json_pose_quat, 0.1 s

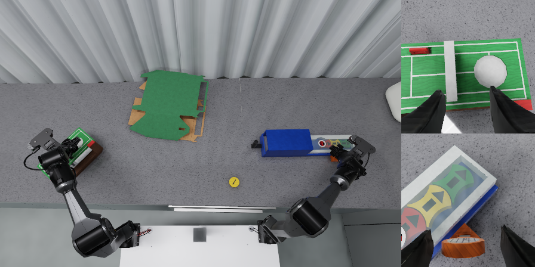R 283 -624 93, 42 -43 -80, -71 -70 0, 61. L 302 505 186, 40 38 -83, 72 -69 3, 40. Camera -1 -4 1056, 38 -1 -92, -3 -100 0
{"right": {"position": [0.283, -0.624, 0.093], "rotation": [0.124, 0.874, -0.367, 0.294], "gripper": 0.061}, "left": {"position": [0.302, 0.505, 0.186], "rotation": [0.099, -0.878, -0.380, -0.272], "gripper": 0.040}}

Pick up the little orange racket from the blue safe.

{"right": {"position": [0.287, -0.625, 0.088], "rotation": [0.123, 0.873, -0.366, 0.297], "gripper": 0.060}, "left": {"position": [0.325, 0.469, 0.180], "rotation": [0.077, -0.905, -0.322, -0.267]}}
